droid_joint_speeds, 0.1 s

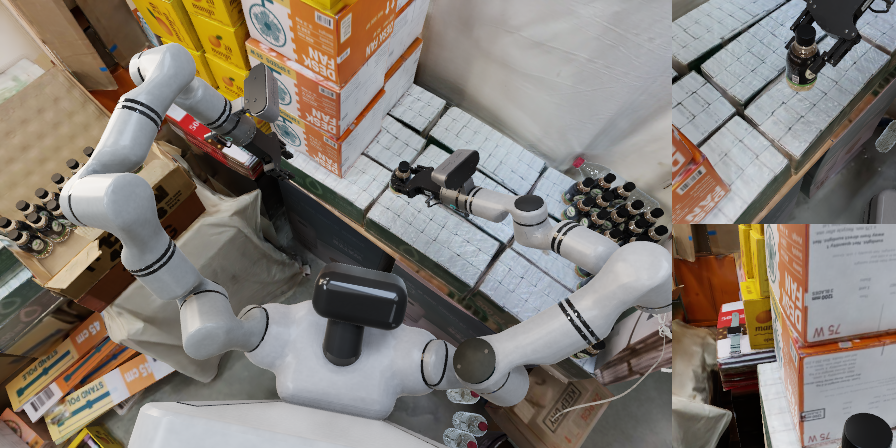R joints 83 33 -177 -109 -155 12 264, 417 -72 217, 47 67 -57, 81 -58 -2, 46. L joints 45 28 46 69 -2 84 -108, 336 180 329, 13 -45 -88, -96 -28 0, 44. Camera -85 -4 1073, 38 7 -92, 19 -98 0

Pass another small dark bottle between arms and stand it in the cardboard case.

[0.13, 0.18, 0.01, 0.31, -0.17, 0.60, -0.07, 0.98, 0.28, 0.56, -0.29, -0.56, -0.21, 0.32, 0.27, 0.30]
